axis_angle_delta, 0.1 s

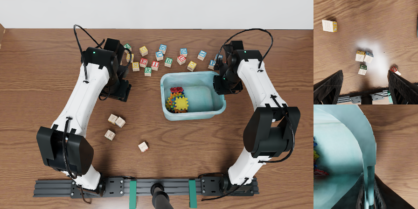R 364 -244 103, -1 1 -100, 6 -100 -1, 13. L 318 174 172, -1 0 -100, -25 -97 0, 68. Camera 20 37 893, 35 -2 -94, -1 -100 2

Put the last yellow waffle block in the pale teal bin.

right position: 0.0 0.0 0.4; rotation: -0.94 -0.34 0.02 0.2; gripper: 5.2
left position: 0.0 0.0 0.0; gripper: 6.9
